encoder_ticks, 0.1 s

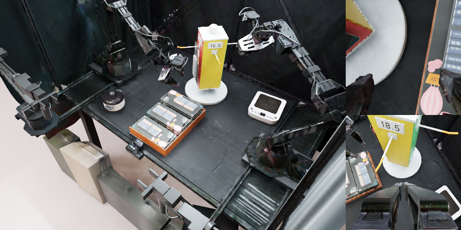R joints -26 -31 14 1 70 0, 131 -187 356, 23 55 -80, 92 -40 -1, 0. L joints -11 -1 27 43 44 -44, 24 48 162, 40 -49 -77, -92 -25 -31, 55. Camera -758 -557 963, 53 44 -73, 64 -77 0
1747,1694,2207,2065,2848,2047,0,1927,2035,2356,2532,2551,1548,55

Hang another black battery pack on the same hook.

1747,1694,2207,2065,2848,2047,0,1949,2087,2268,2359,2597,1743,55
